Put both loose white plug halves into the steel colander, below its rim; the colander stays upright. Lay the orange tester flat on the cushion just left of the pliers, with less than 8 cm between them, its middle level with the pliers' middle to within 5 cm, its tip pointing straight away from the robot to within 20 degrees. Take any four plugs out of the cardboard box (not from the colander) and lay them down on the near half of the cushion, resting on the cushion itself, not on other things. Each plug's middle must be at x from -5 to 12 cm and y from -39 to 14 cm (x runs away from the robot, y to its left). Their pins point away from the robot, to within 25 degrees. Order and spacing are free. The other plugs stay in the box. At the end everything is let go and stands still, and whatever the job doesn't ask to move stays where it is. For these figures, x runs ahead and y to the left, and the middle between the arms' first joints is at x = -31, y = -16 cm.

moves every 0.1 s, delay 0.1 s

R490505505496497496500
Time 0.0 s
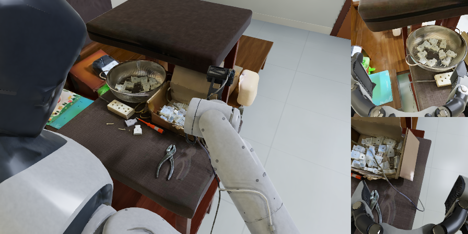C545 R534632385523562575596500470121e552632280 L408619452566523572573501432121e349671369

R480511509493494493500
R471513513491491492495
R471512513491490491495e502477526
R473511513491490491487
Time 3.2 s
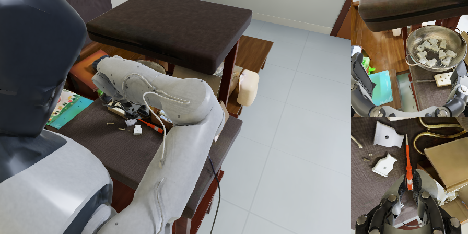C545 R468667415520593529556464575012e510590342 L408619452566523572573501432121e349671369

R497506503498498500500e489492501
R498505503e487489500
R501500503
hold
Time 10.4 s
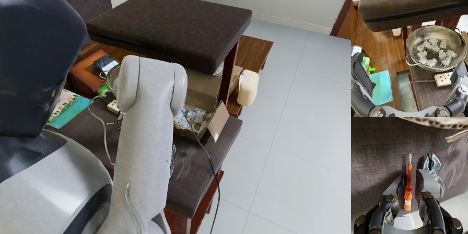C545 R488678384530594483583465457019e489569335 L409620452566524571573504432121e347670369

R500472501 L512510492503503511500e472487497
R508475496507495504500 L513511491503504512500e466481499
R516475490511491507500 L516517489505506517500
R512481490507495505500e512476468 L512512492503504512500
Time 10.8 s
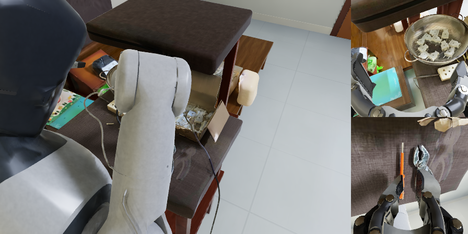C545 R491668383527596494588473461019e492562326 L414625449565533569566522428121e338665370

R513484490507495505500e509480468 L512511492503504511494e479481504
R520484488510492504500 L515513490504506515494e474473508
R525480484512492505500 L518518488504508519490
R523481483512492505500 L519517488504509519493
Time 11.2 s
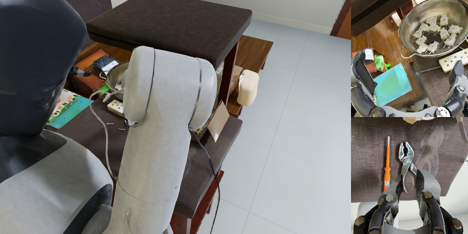C545 R498661379520597509593483468019e501554310 L420630445562542566555537425113e331656373

R523481483513492505500 L519515488504510518490
R523481483513491505500e537499443 L518514488504510517493e484461518
R523481483513492505500e536505441 L517514489503510517490e485457520
R521481484513492505500 L515516490502510518494
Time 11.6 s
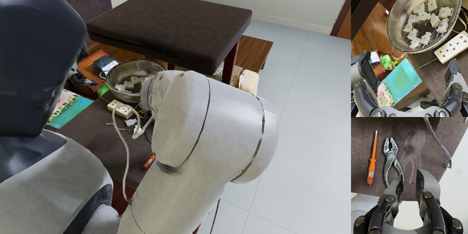C545 R507654372512595529598493479019e512552289 L427637440560554559532551421102e328645380

R522481484511493504500 L516515490501511517491
R522481484509495503500 L517514490501512516494e512480523
R513488491505498502500 L518512490500512515490e515482523
R504495497e508507488 L516513491500512516493
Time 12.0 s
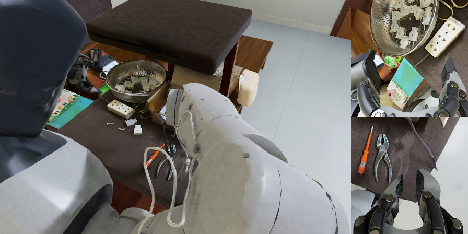C545 R515648367506591541599499487019e520556272 L433644435554568550505557418091e331637389

Re506504497 L518512491499513514491
L518512490497513513494e523489520
L517512490497513513491e521484519
L516511492497514513494
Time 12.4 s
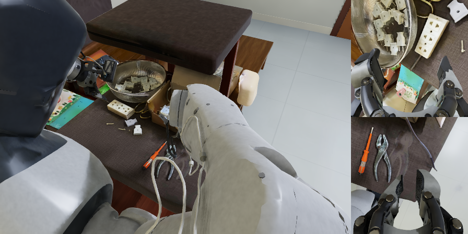C545 R515647367506591541599499487019e521557270 L440649431547580538478552418081e340632397

L517512491496515512492
L517512491496514512494e519474516
L515512491495514512492e519471515
L515511492495515512494
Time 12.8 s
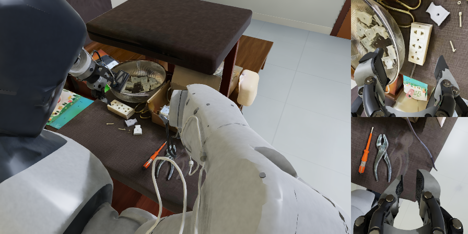C545 R515647367506591541599499487019e521557270 L446655426539589523452541422071e349625403

L515511492494515511492
L515512491493515510494
L514512493493514509492
L515512493493515509494
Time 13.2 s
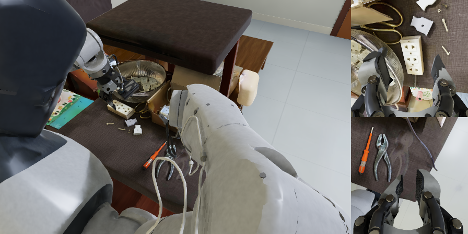C545 R515647367506591541599499487019e521557270 L452660422529596506431525432062e358618407

L513512492495510508492
L507507497496508504494
L505507498494510503500e537342463
L505507498493512503500e551328453
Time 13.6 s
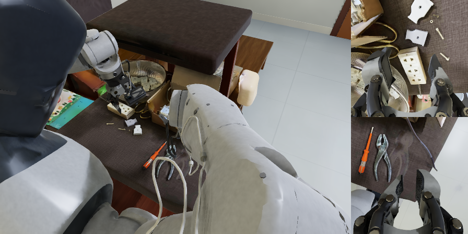C545 R515647367506591541599499487019e521557270 L458664416524597496422517439054e368608408

L491508510495511506500e553340449
L474506530498506508500e547365447
L465501539499503508500e541392450
L464496542501501507500e534418456
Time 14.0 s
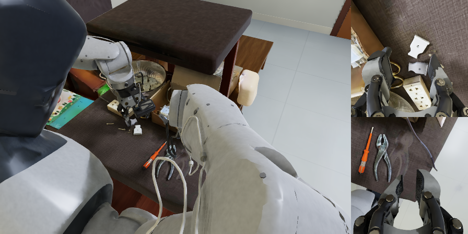C545 R515647367506591541599499487019e521557270 L464670408521597485415511449054e378585403

L469494539501501506500e527444465
L478495529502501505500e521468477
L489500515501501503500e515487489
L498503503
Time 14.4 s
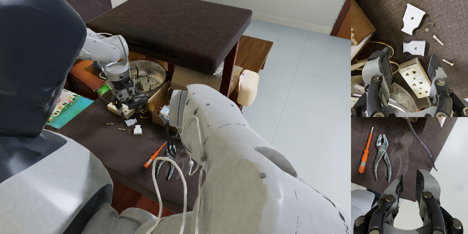C545 R515647367506591541599499487019e521557270 L457670417516597484413506451054e386570395

L500502502
hold
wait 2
L499510501500501501500
L499519500
